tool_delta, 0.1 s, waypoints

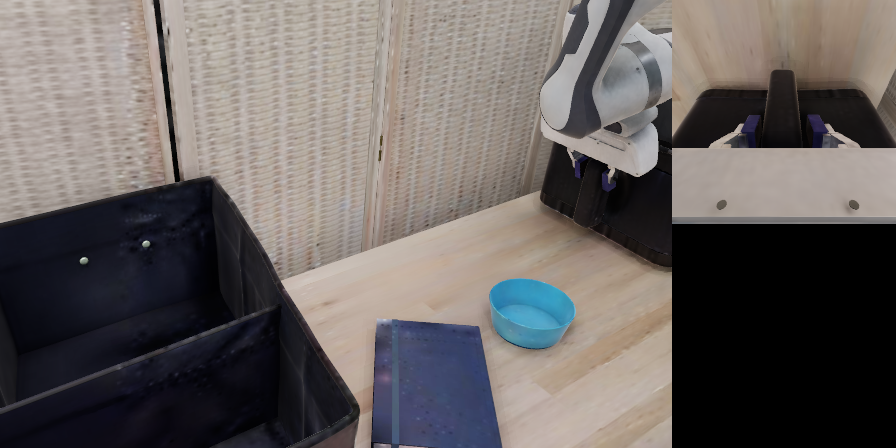R 443 425 918, 28 95 16, -50 0 87, 44. Camera 551, 1 50 87, 100 -2 0

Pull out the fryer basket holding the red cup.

R501498498500501500501
